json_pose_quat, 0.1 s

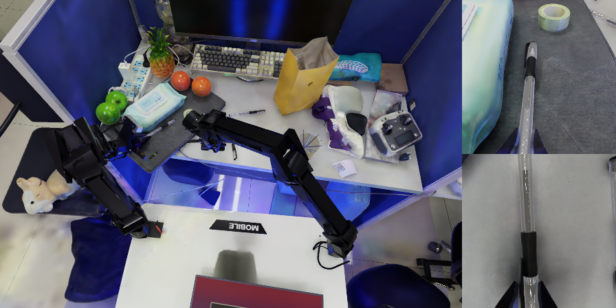R 323 111 16, 34 1 -94, 8 -100 2, 14. L 320 355 46, 69 -57 -46, -63 -78 1, 8. Camera -176 14 894, 47 3 -88, 9 -100 1
{"right": {"position": [0.323, 0.111, 0.016], "rotation": [0.004, 0.984, 0.040, 0.173], "gripper": 0.014}, "left": {"position": [0.320, 0.355, 0.046], "rotation": [0.179, 0.805, -0.283, 0.490], "gripper": 0.008}}

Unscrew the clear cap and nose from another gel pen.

{"right": {"position": [0.321, 0.112, 0.012], "rotation": [0.000, 0.985, 0.044, 0.169], "gripper": 0.000}, "left": {"position": [0.317, 0.359, 0.036], "rotation": [0.168, 0.821, -0.275, 0.471], "gripper": 0.000}}
